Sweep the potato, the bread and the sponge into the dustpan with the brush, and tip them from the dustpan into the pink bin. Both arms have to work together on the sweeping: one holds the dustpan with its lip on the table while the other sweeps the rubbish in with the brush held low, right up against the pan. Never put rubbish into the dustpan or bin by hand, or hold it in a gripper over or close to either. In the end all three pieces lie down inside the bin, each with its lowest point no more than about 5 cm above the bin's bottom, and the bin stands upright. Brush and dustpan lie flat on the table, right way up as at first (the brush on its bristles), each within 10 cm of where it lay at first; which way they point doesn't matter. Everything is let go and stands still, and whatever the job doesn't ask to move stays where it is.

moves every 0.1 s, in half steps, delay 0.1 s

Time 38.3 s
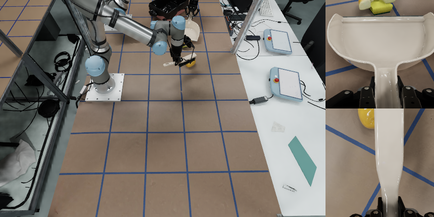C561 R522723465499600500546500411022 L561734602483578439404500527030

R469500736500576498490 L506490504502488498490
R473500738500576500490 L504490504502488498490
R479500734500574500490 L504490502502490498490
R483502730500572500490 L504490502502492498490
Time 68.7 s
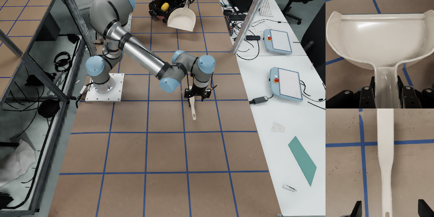C561 R549717380500600500600500499079 L552715611484588455406500533030

L541638407480514508490
L527618440484508506490
L518602464486506506490
L510572480490502504490
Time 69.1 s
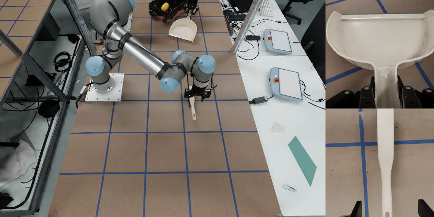C561 R549717380500600500600500499079 L557731600479583449408500538030

L506546490494502502490
L502526494
L502514498
L500508498
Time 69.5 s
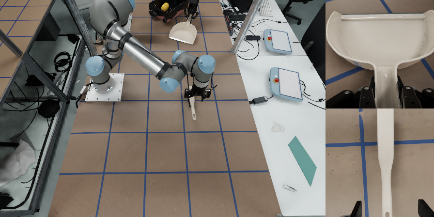C561 R549717380500600500600500499079 L558738598477581447408500539030

L500506498
L500504500
hold
hold
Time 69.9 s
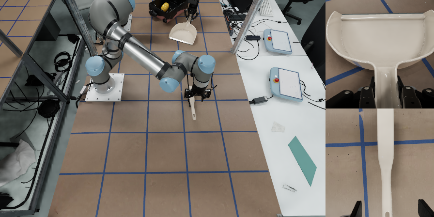C561 R549717380500600500600500499079 L558738598477581446408500539030

hold
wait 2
L500500500500500500523
L500500500500500500523
L500500500500500500523
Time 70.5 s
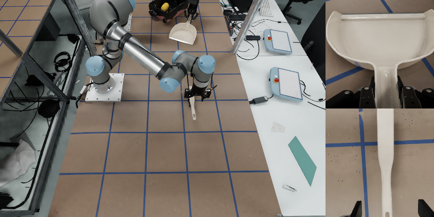C561 R549717380500600500600500499079 L558739598477581446408500539030

L500500500500500500523
L500500500500500500521
L500500500500500500507
hold
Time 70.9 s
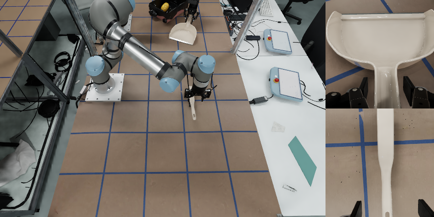C561 R549717380500600500600500499079 L558739598477581446408500539053

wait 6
L500476500500500500510
L500454500500500500510
L500412500500500500527
L502374500500500500527
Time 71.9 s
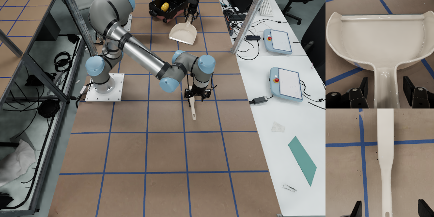C561 R549717380500600500600500499079 L558737598477581446408500539056

L502370500500500500528
L500378500500500500525
L500410500500500500515
L500440500502500498508
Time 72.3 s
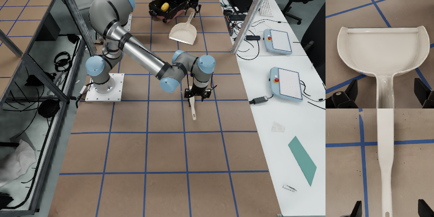C561 R549717380500600500600500499079 L558723598476581446408500539082

L500466500
L500480500
L500488500
L500492498
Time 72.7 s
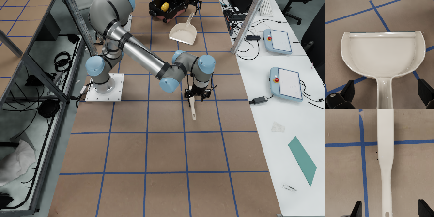C561 R549717380500600500600500499079 L558718598477581446408500539087

L500494498
hold
hold
hold
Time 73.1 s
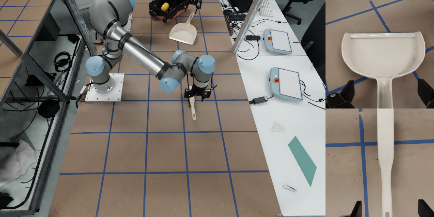C561 R549717380500600500600500499079 L558717598477582447408500539087

hold
hold
hold
hold
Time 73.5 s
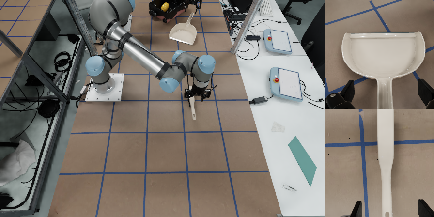C561 R549717380500600500600500499079 L558717598477582447408500539087

hold
hold
hold
hold
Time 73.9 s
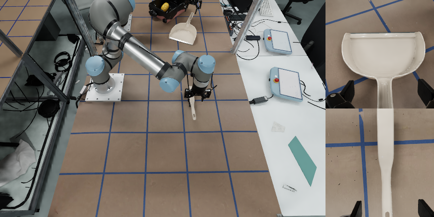C561 R549717380500600500600500499079 L558717598477582447408500539087

hold
hold
hold
hold
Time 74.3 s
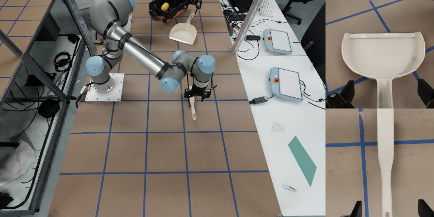C561 R549717380500600500600500499079 L558717598477582447408500539087

done
